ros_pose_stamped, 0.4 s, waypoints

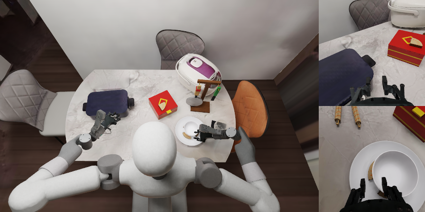R 264 -253 103, 20 68 -71, 98 -17 12, 33. L 371 283 201, 82 -46 -34, -49 -87 0, 23. Camera -95 -10 1202, 47 1 -88, 0 -100 -1
right_pose: {position: {x: 0.2642, y: -0.2529, z: 0.1033}, orientation: {x: -0.691, y: -0.613, z: -0.325, w: 0.204}}
right_gripper: {position: 0.0326}
left_pose: {position: {x: 0.3711, y: 0.2826, z: 0.2008}, orientation: {x: 0.793, y: -0.207, z: 0.553, w: 0.147}}
left_gripper: {position: 0.0232}

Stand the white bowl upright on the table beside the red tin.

right_pose: {position: {x: 0.2738, y: -0.2214, z: 0.0690}, orientation: {x: -0.691, y: -0.613, z: -0.325, w: 0.204}}
right_gripper: {position: 0.0320}
left_pose: {position: {x: 0.3711, y: 0.2824, z: 0.2008}, orientation: {x: 0.793, y: -0.207, z: 0.553, w: 0.147}}
left_gripper: {position: 0.0224}
